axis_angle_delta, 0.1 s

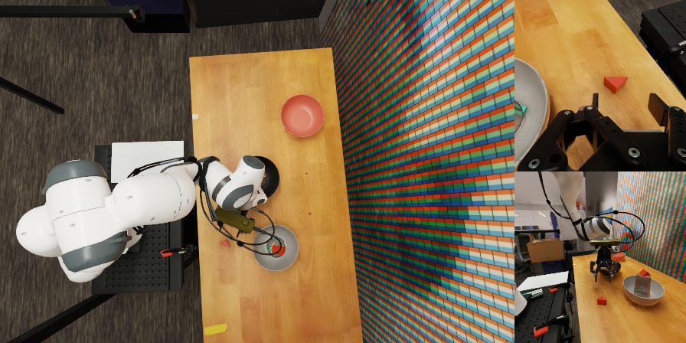R 408 -6 81, -26 -65 -71, -93 37 0, 64. Camera 502 87 1246, 0 11 -99, 100 1 1

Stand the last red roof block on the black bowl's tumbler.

position: -0.1 -1.4 -1.6; rotation: -0.70 0.20 0.68 0.6; gripper: 6.4
